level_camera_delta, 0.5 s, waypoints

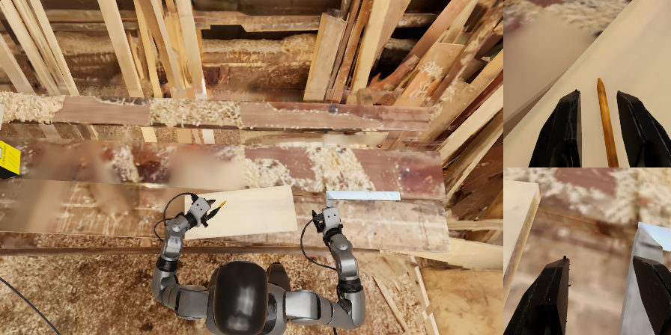R 249 1046 206, -18 57 80, 97 -4 24, 46. L -120 1046 227, 67 48 56, 65 -1 -76, 26. Camera 1100, 1 94 33, 100 -1 0

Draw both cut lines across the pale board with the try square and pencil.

R524502509503516498499 L507502500501497500501
